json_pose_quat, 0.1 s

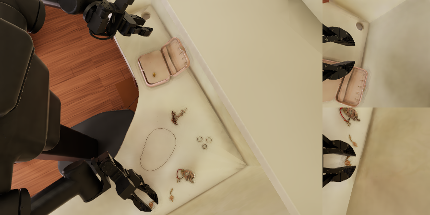R 273 -302 43, 54 -67 -51, -78 -63 0, 28. L 322 393 164, 60 37 -70, 53 -85 0, 44. Camera 323 -175 876, 3 28 -96, 99 -11 0
{"right": {"position": [0.273, -0.302, 0.043], "rotation": [0.215, 0.784, -0.374, 0.447], "gripper": 0.028}, "left": {"position": [0.322, 0.393, 0.164], "rotation": [0.104, -0.887, -0.255, -0.370], "gripper": 0.044}}

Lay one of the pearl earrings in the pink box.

{"right": {"position": [0.273, -0.300, 0.044], "rotation": [0.212, 0.784, -0.372, 0.449], "gripper": 0.000}}
